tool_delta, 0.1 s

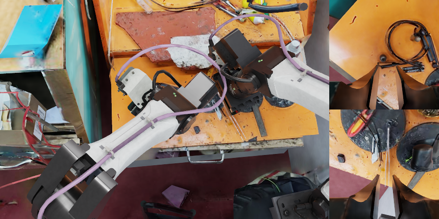R 163 920 287, -18 98 12, 88 10 46, 20. L -21 921 272, -38 82 42, 65 -10 76, 27. Camera 969, 0 96 30, 100 0 0

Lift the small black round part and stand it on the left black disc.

R499503510500499501499 L502494515503501501499
